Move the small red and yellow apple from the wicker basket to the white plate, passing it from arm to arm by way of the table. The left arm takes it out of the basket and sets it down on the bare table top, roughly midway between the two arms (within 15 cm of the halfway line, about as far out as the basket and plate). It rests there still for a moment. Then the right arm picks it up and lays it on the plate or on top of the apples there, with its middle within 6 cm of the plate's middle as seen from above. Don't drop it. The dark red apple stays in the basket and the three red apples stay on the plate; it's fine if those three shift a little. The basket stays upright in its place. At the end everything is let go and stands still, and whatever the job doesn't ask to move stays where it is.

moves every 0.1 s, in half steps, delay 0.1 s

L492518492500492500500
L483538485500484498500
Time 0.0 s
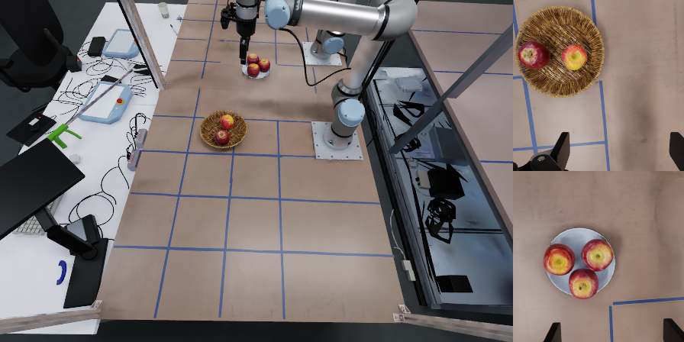C561 R509673590505600501507499600088 L494661479494600501512499599089

L467572472500468498500
L452600458500454498500
L437632445502440496500
L425658433502428496500
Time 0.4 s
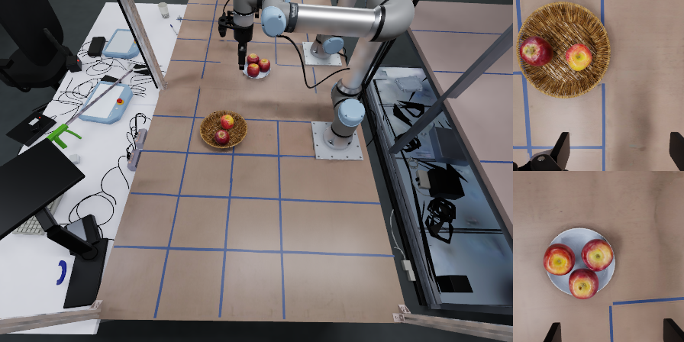C561 R509673590505600501507499600088 L490668476495600501501499600089

L419676428502420496500
L416686424502416494500
L416694424502414494500
L418698426502412494500
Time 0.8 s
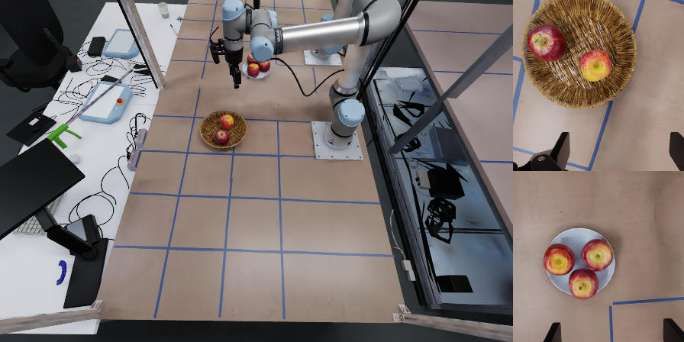C561 R509673590505600501507499600088 L481687468497600500469499595089

L431688435502418494500
L441678445500424496500
L460650462500438496500
L475626475500450498500
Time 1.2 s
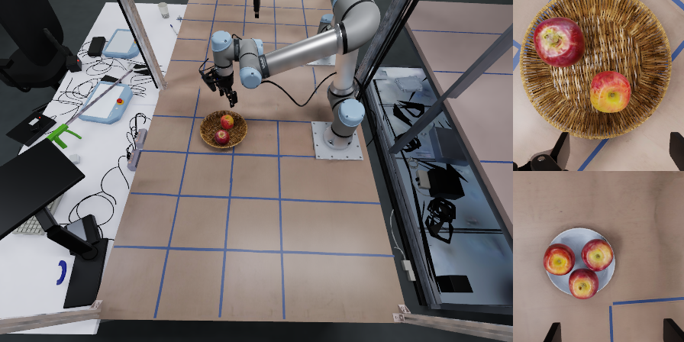C561 R509673590505600501507499600088 L472710460499600500439499579089

L487592485500464498500
L494566492500474498500
L498540496500484498500
L500524498500492498500
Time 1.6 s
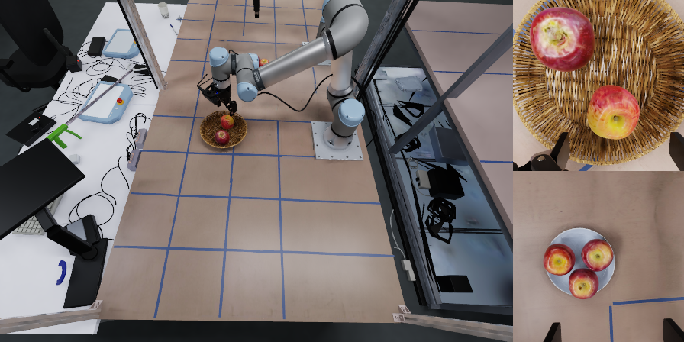C561 R509673590505600501507499600088 L469722458500600500426500567089

L500514498
L500508498
L500504498
hold
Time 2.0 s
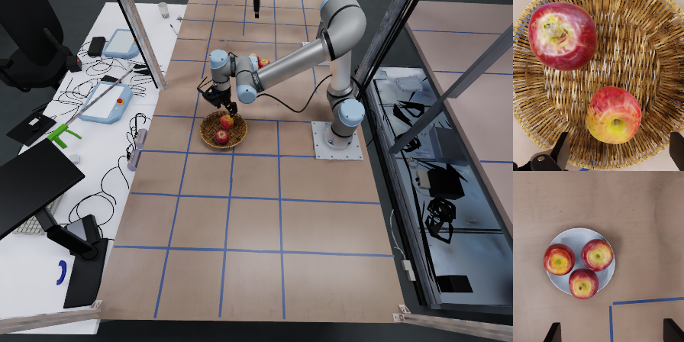C561 R509673590505600501507499600088 L469724458500600500425500566089

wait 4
L502518502
L502534502
L502562504
L502582504
L502588504
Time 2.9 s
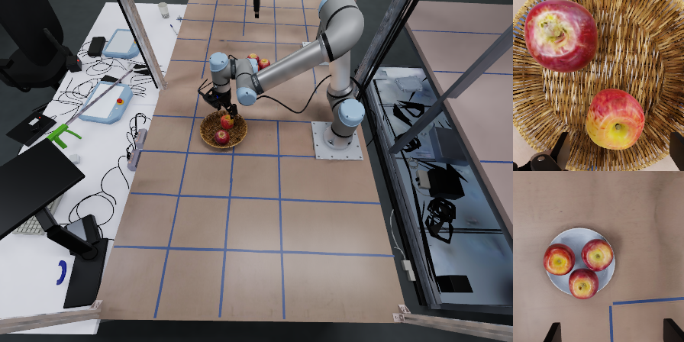C561 R510673590505600501507499600088 L469728458500600500424500565089

L502588504
L502576502
L502564502
L502546502
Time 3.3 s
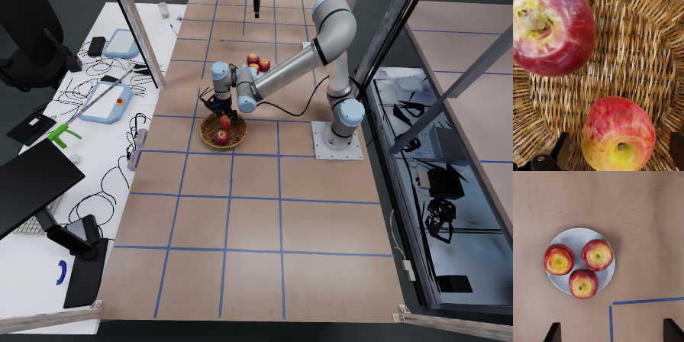C561 R510673590505600501507499600088 L470738458500600500424500565089

L502534502
L500522502
L500512502
L500506502
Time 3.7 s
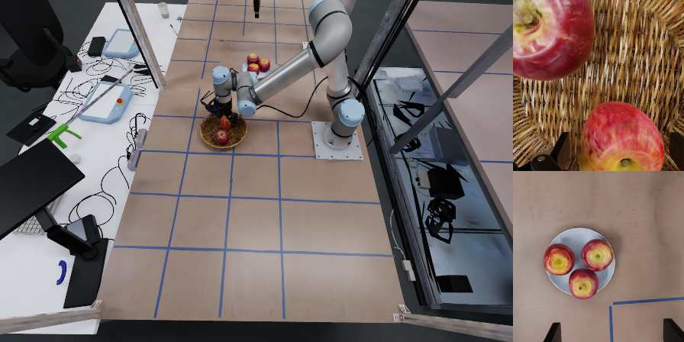C561 R510673590505600501507499600088 L470743458500600500424500565089

L500504502
hold
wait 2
L502500502500500500460
L502500502500500500460
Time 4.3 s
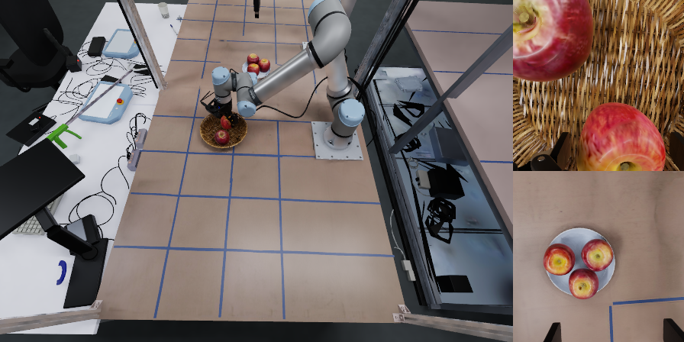C561 R510673590505600501507499600088 L470744458500600500424500565089

L502498500500500500460
hold
L500498500500500502460
L500498500500500502460
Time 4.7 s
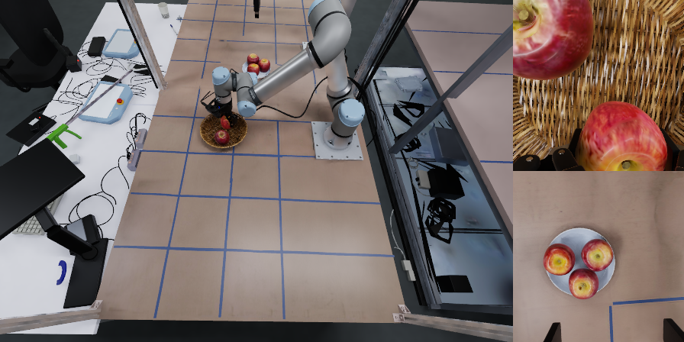C561 R510673590505600501507499600088 L470744458501600500424500566068

L500498500500500500460
L500498500500500500460
hold
L500478500
L500458500
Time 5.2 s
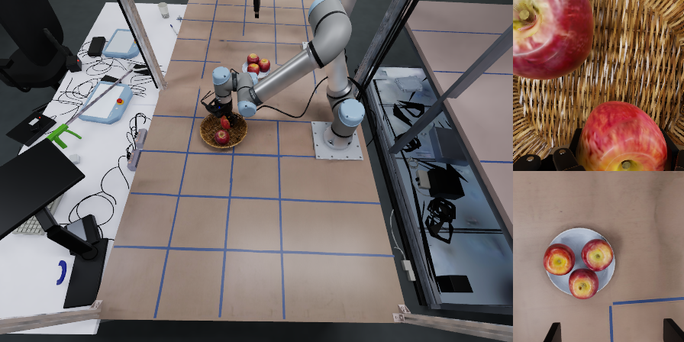C561 R510673590505600501507499600088 L470744458500600500424500566067

L500422504
L500390508
L516382549
L534384587
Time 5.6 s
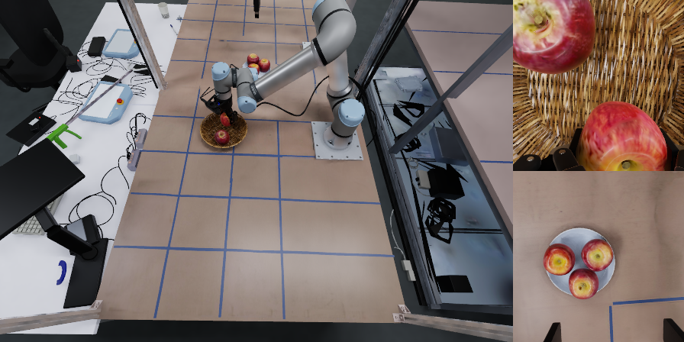C561 R510673590505600501507499600088 L470737459501600500425501566067

L550410628
L563436657
L570464675
L575484683
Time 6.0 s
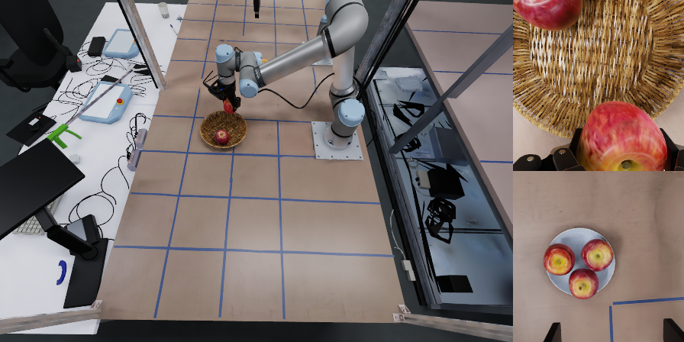C561 R510673590505600501507499600088 L475725472500600500425500566067

L577502687
L579514689
L577528689
L577540687
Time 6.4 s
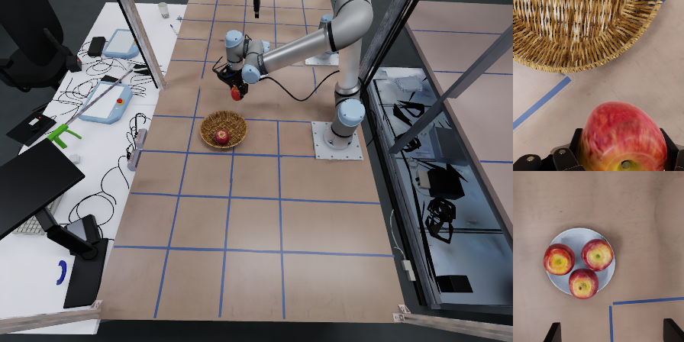C561 R510673590505600501507499600088 L484725495500600500425500566067

L570558669
L563570651
L547582610
L534592577
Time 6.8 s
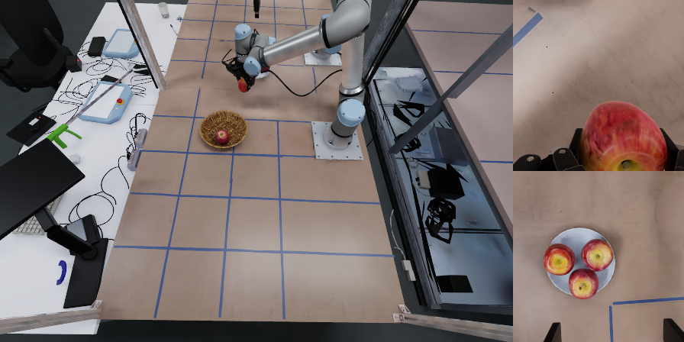C561 R510673590505600501507499600088 L493731515500600500425500566067

L520584545
L511576524
L505560512
L502546504
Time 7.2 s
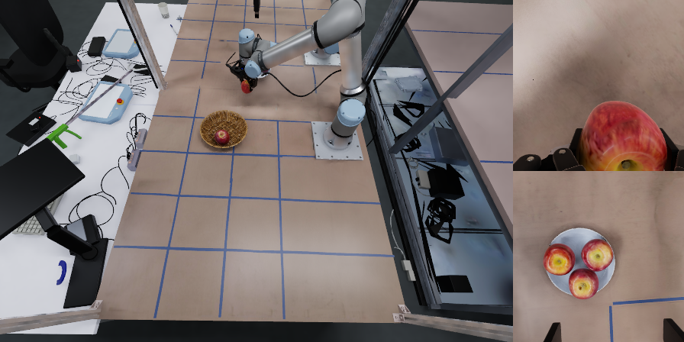C561 R510673590505600501507499600088 L496741523500600500425500566067

L500532502
L500522500
L500514500
L500508500
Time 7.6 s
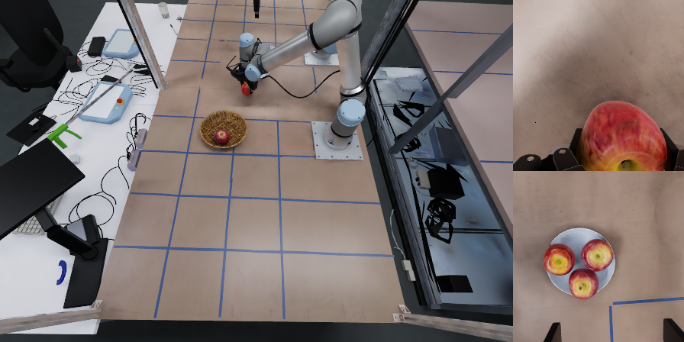C561 R510673590505600501507499600088 L496745523500600500425500566067

L500506500
hold
hold
hold
L500502500500500500522
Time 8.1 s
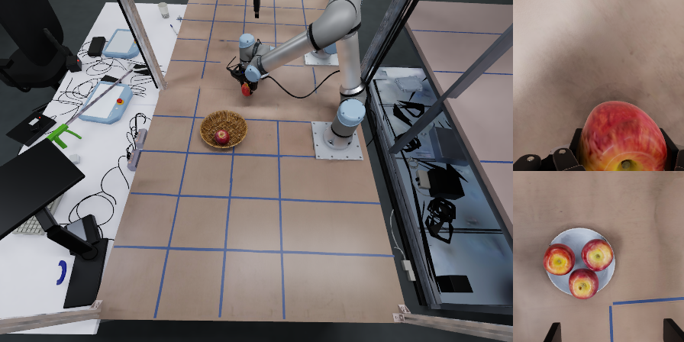C561 R510673590505600501507499600088 L496746523500600500425500566067

L500500500500500500522
L500500500500500500522
L500500500500500500522
L500500500500500500515
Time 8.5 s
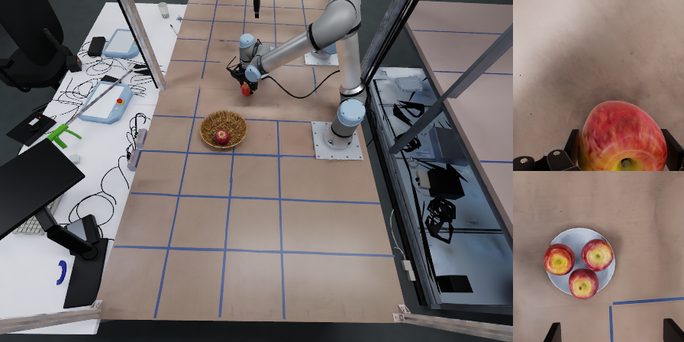C561 R510673590505600501507499600088 L496746523500600500425500566082

hold
hold
L500474500
L500448500
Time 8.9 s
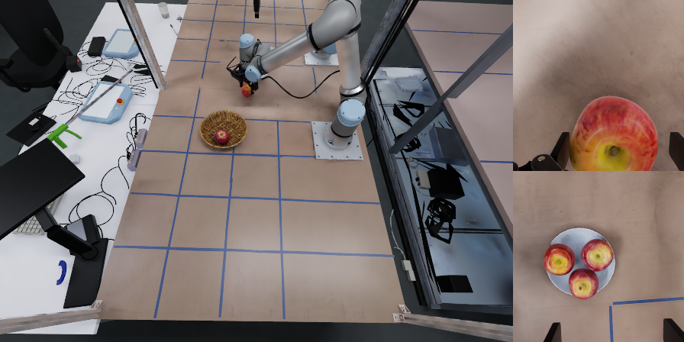C561 R510673590505600501507499600088 L496746523500600500425500566089

R497512480 L500406494
R492524462 L497368488
R485546427 L496350448
R479564399500500502500 L494340410
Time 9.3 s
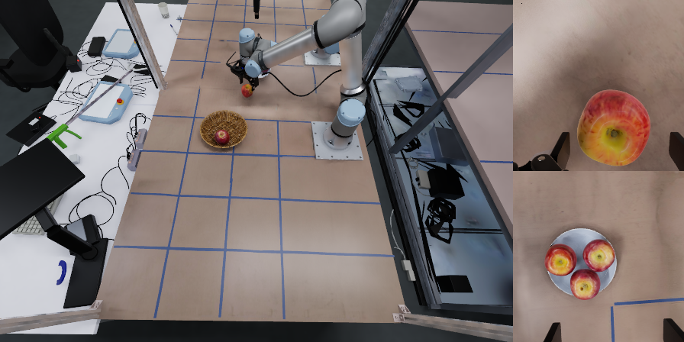C561 R509674588505600501507499600088 L496737522500600500425501566089

R474584365 L492352366
R469600339 L490366334
R466612319500500504500 L491386310
R465618309 L493406296
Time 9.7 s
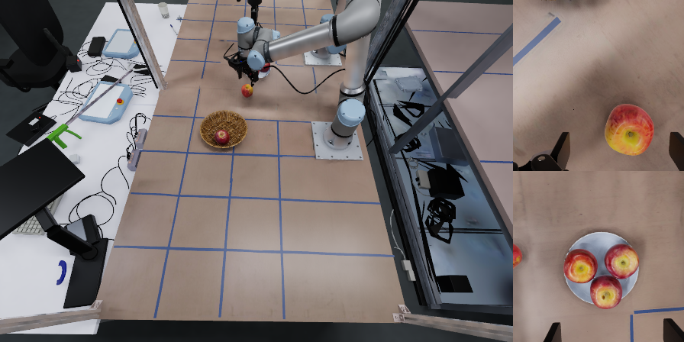C561 R506683573504600501507499600088 L495720508500600500425500566089

R465624303 L492418288
R463624304498500504500 L492428284
R463630306 L492432282
R463636308498500504500 L492436280
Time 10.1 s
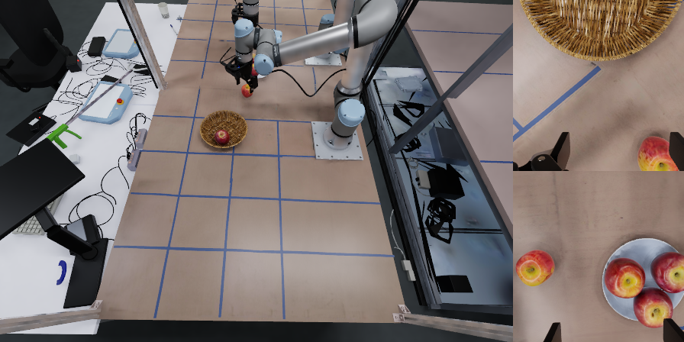C561 R501697551503600501507499600088 L494709483500600500425500566089

R468636329 L492440294
R473636353 L495446310
R481622395500500504500 L497456346
R489610432 L496462378
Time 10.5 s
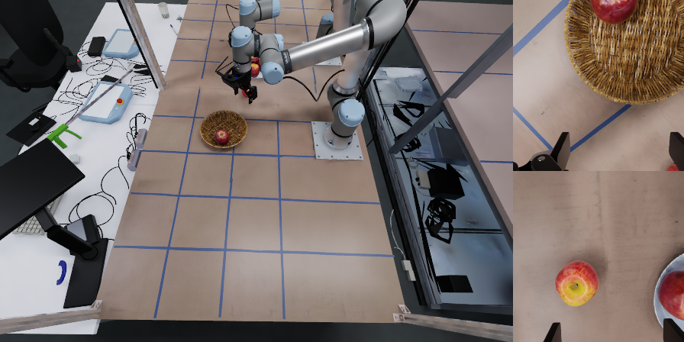C561 R497713530502600500507500600088 L493702458500600500425500566089

R494584462 L496474418
R497562480 L498482450
R500540492 L499488474
R500524496 L499492488
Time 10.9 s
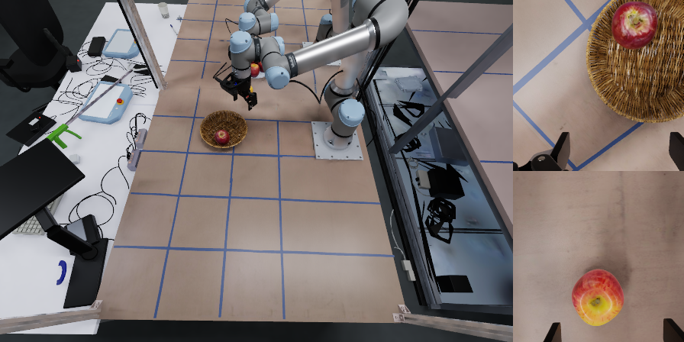C561 R496724524500600500507500600088 L492699447500600500425500566089

R502514498 L498494494
R502508500 L498496498
R502504500
hold
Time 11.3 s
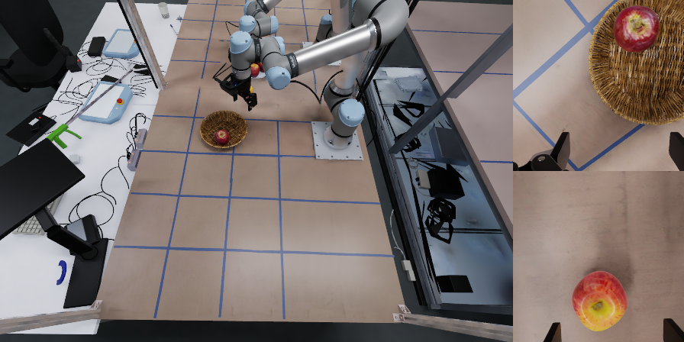C561 R496726523500600500507500600088 L492699446500600500425500566089

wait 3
R502514492
R503532482
R503560482
R501584482
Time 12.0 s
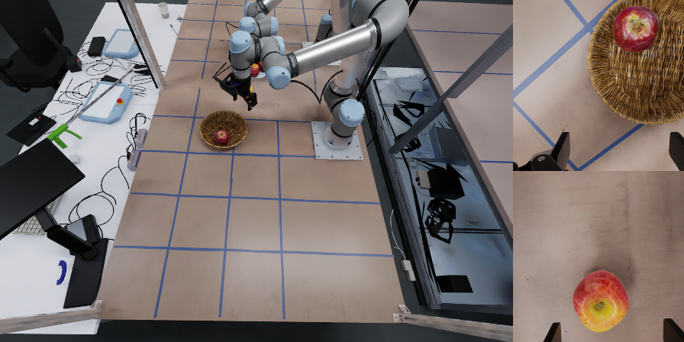C561 R496728522500600500507500600088 L492698446500600500424500566089

R501594488
R500594494
R500582496
R500568498
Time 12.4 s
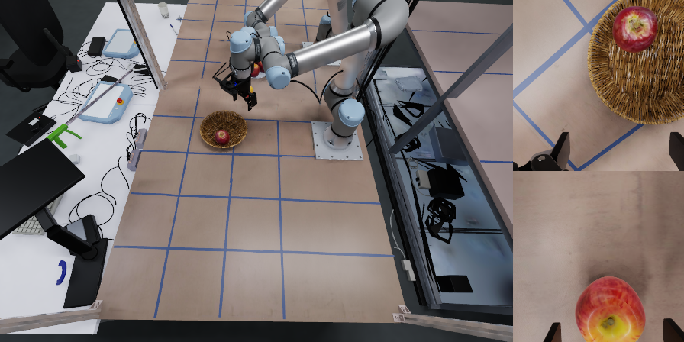C561 R497737521500600500507500600088 L492698446500600500424500566089

R500550500
R500536500
R500524500
R500514500
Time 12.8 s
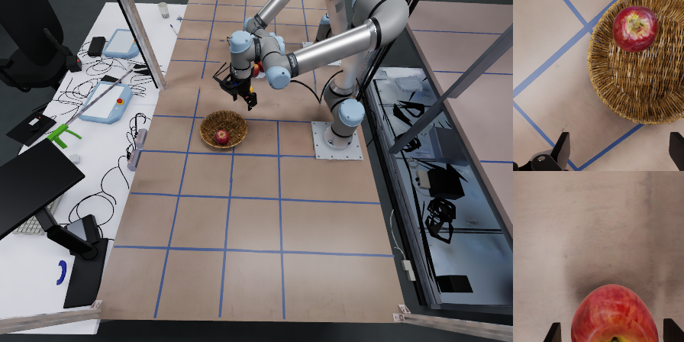C561 R497745521500600500507500600088 L492698446500600500424500566089

R500508500
hold
hold
hold
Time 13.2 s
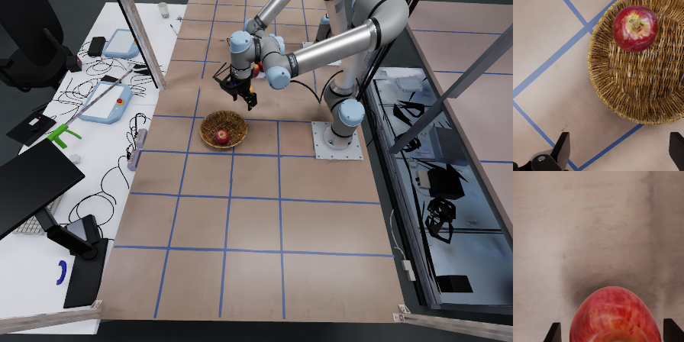C561 R497746521500600500507500600088 L492698446500600500425500566089

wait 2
R500498500500500500460
R500498500500500500460
R500498500500500500460
hold
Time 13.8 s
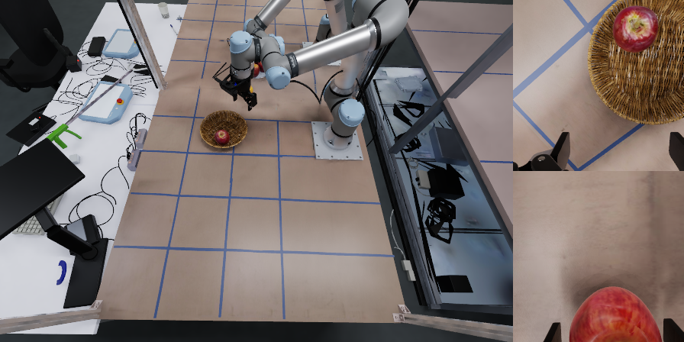C561 R497746521500600500507500600088 L492698446500600500425500566089

R500498500500500500460
R500498500500500500460
R500500500500500500460
R500480500500508500460
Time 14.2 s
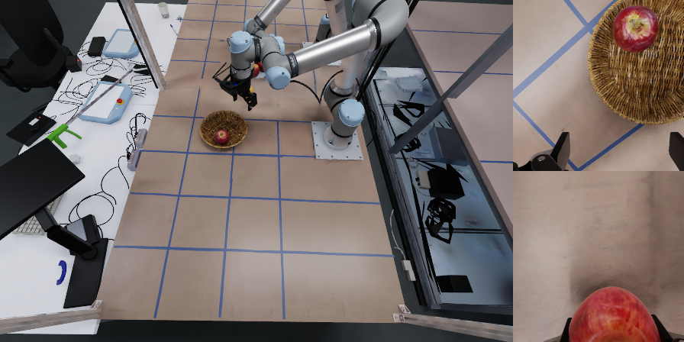C561 R497746521500600500507500600066 L492698446500600500425500566089

R500460500500516500490
R500422502500532500490
R498390502498544500490
R505366532498560500490
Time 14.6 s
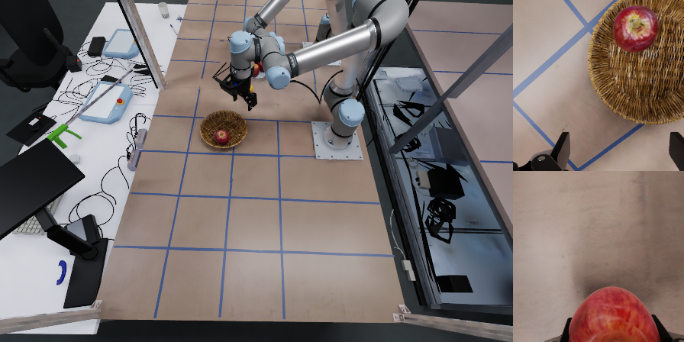C561 R497744521501600501511499599066 L492698446500600500425500566089

R513352563500572500490
R523366605500580502490
R532382639500584502490
R540412666500586500490
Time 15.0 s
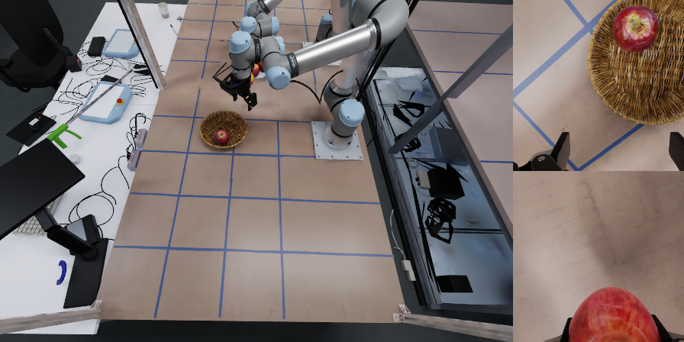C561 R498726527500600500540500592066 L492698446500600500425500566089

R545434684500586500490
R547456694500588500490
R549470698500588500490
R547486684500582500490
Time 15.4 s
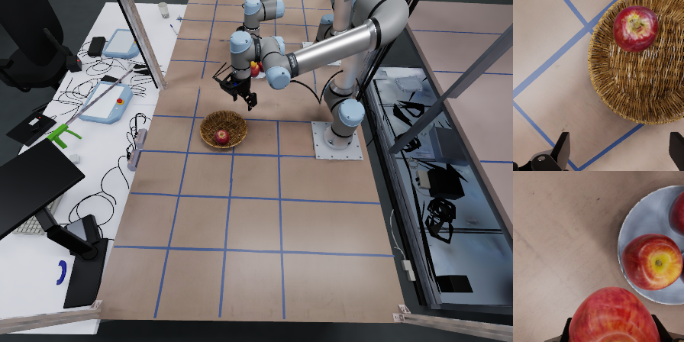C561 R503717548500600500570499571066 L492698446500600500425500566089

R544498670500574500490
R534516635500562502490
R527530603500552502490
R517538567500540502490
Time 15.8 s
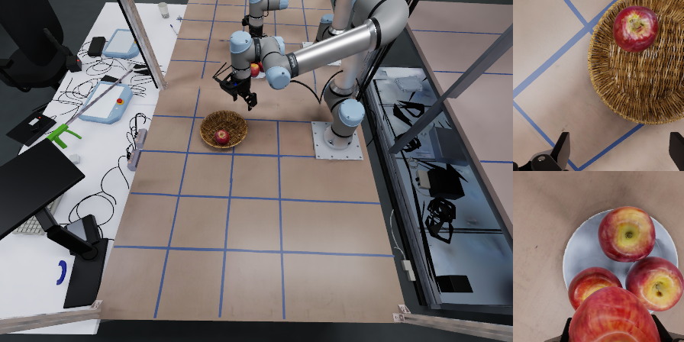C561 R508717569501600500589499546066 L492698446500600500425500566089

R510542540500532500490
R503536522500522500490
R500528510500516500490
R500520506500510500490
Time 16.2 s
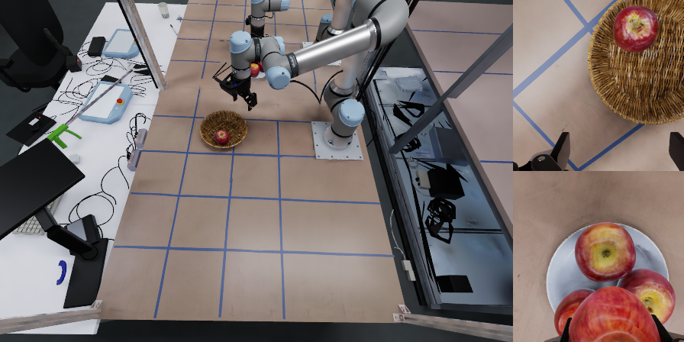C561 R510721575500600500594500533066 L492698446500600500425500566089

R500512502500506500490
R500506502
R498504502
hold
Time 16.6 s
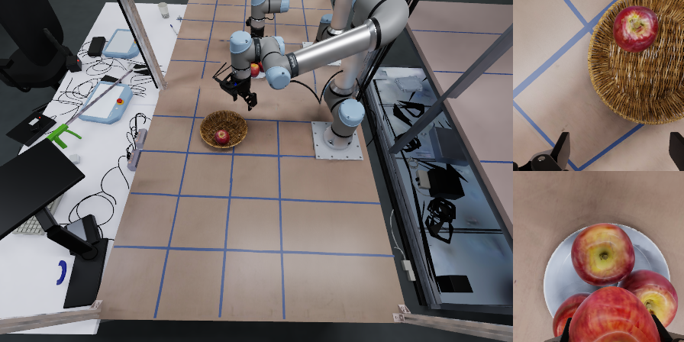C561 R510723575500600500595500530066 L492698446500600500425500566089

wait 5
R498510502
R496522506
R496530506
R498534504
R498532502
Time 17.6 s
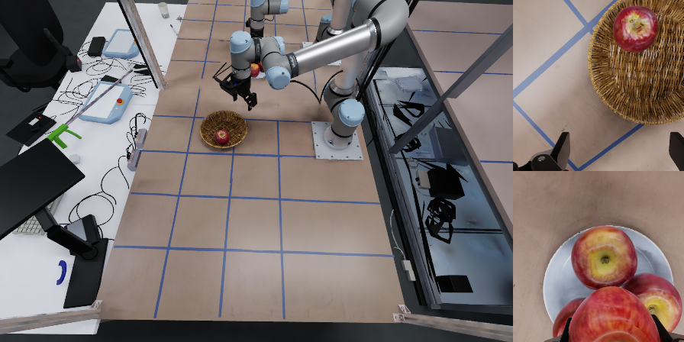C561 R509725576500600500596500530066 L492698446500600500425500566089

R500526500
R500518500
R500512500
R500506500
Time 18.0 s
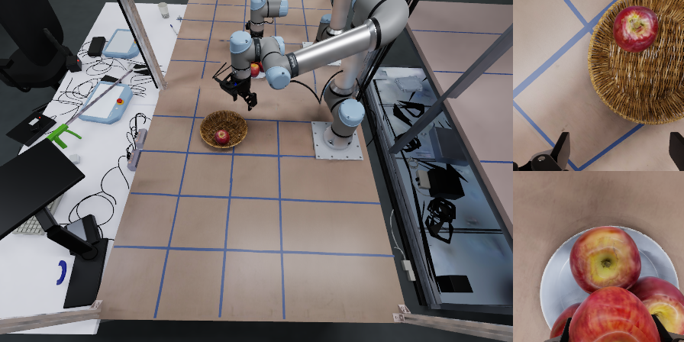C561 R509729576500600500596500530066 L492698446500600500425500566089

R502504500
R502504500
R504504502
R504504502
R504504502
R504502502500500500515
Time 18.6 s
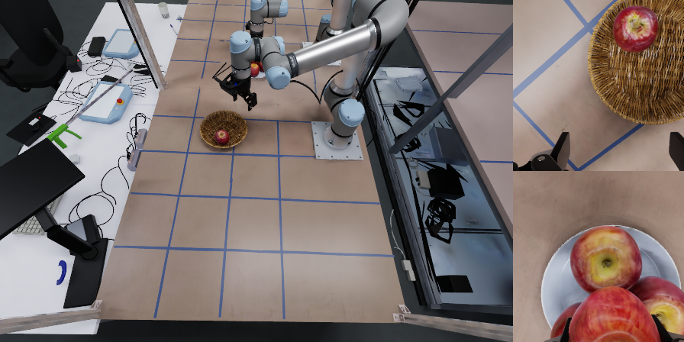C561 R509729576500600500596500530066 L492698446500600500425500566089

R504502502500500500515
R502502502500500500515
R502502502500500498515
R502502502500500498515
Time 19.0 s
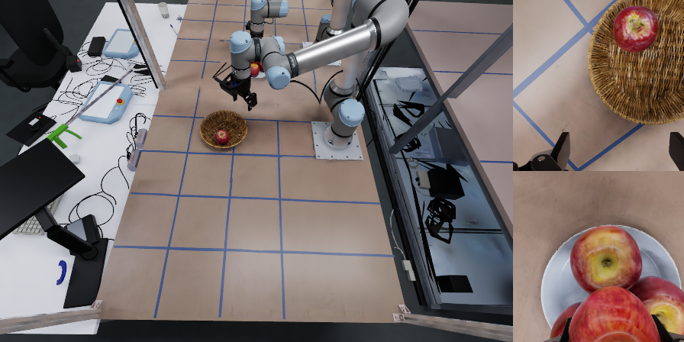C561 R509729576500600500596500530074 L492698446500600500425500566089

hold
hold
hold
hold
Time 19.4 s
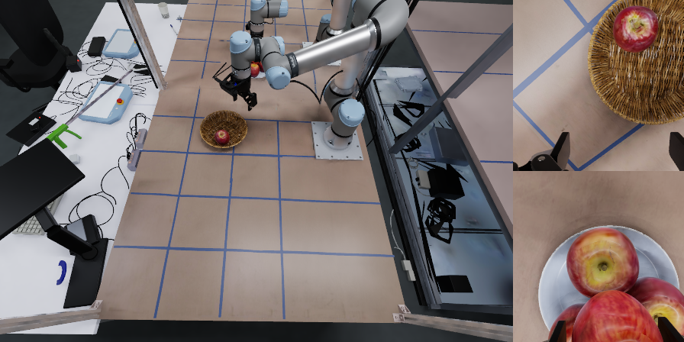C561 R509729576500600500596500530081 L492698446500600500425500566089

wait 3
R500488500
R500474500
R500444500
R498414500
R498380500
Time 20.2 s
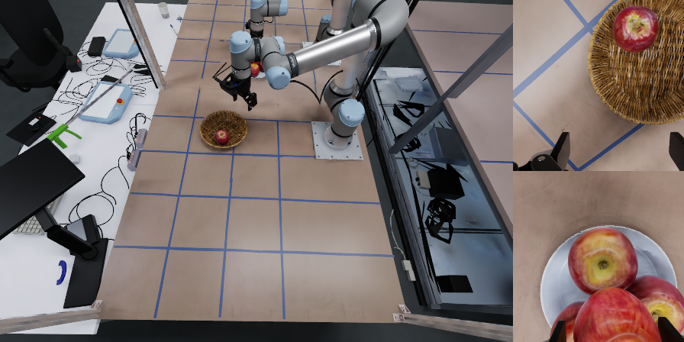C561 R509727576501600500596499530081 L492698446500600500425500566089

R498356498
R500352500
R500354500
R500378500
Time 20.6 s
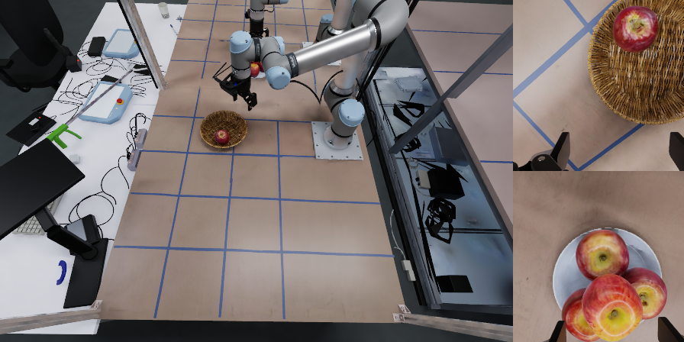C561 R509711576501600500596499530081 L492698446500600500425500566089

R500402500
R502434498
R502458498
R502476498
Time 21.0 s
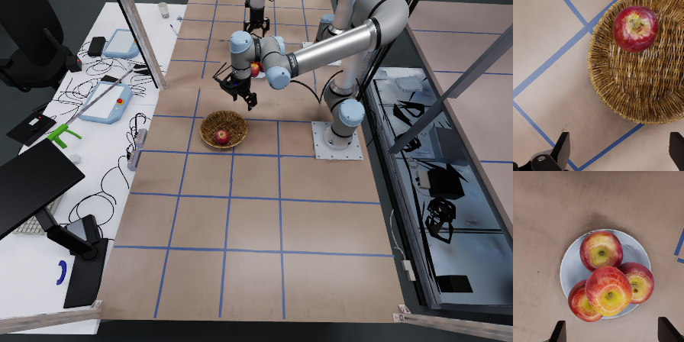C561 R509700576501600500596499530081 L492698446500600500425500566089

R502488498
R500494500
R500496500
hold
